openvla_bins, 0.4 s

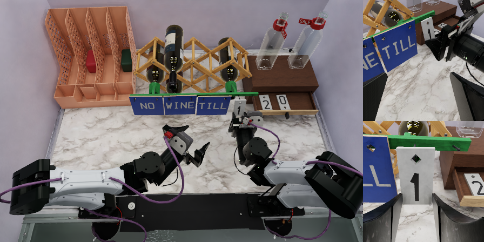R 213 -24 918, -2 -91 42, 100 -3 -2, 39. L 47 46 783, 67 -69 29, 74 59 -33, 86. Camera 941, 0 -49 -87

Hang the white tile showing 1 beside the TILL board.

128 129 128 127 128 129 0 128 128 128 128 128 128 253
